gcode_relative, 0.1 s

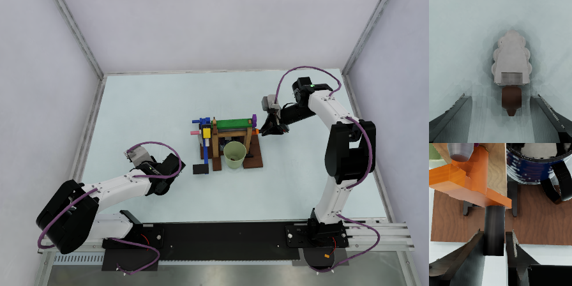R 342 -148 129, -6 86 -51, 100 7 0, 12. L 209 274 34, 58 51 -63, 65 -76 -2, 41. Camera -185 7 961, 50 2 -87, 0 -100 -3

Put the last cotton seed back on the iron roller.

T1 G91 G1 X0.0 Y0.0 Z0.0 A0.0 B0.0 C0.0 S0.0
T2 G91 G1 X0.0 Y-0.1 Z-1.5 A0.0 B0.0 C0.0 S40.8
